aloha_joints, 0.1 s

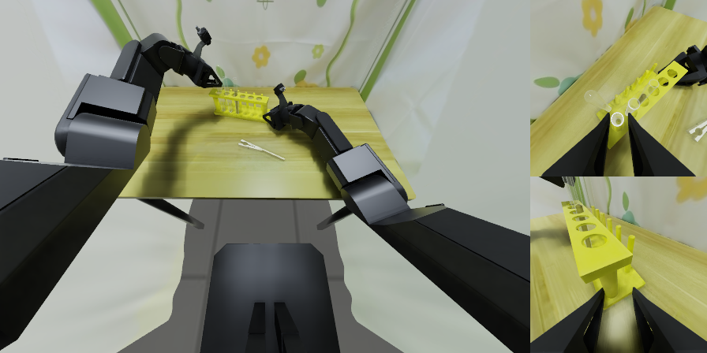R joints -40 5 27 -58 -23 28 29, 734 8 24, 61 67 -42, 74 -68 -1, 41. L joints 63 -19 -19 36 38 -58 -58, 779 195 128, 42 -59 -69, -81 -58 0, 26. Torso joints 120. Base. Camera 217 26 426, 49 -1 -87, 0 -100 1
[1.105, -0.333, -0.332, 0.633, 0.662, -1.015, -1.012, 0.26, -0.706, 0.096, 0.467, -1.007, -0.404, 0.494, 0.498, 0.41, 0.120, 0.000, 0.000, 0.000]

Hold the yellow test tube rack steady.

[1.105, -0.333, -0.332, 0.633, 0.662, -1.015, -1.012, 0.27, -0.703, 0.095, 0.467, -1.017, -0.404, 0.489, 0.504, 0.42, 0.120, 0.000, 0.000, 0.000]
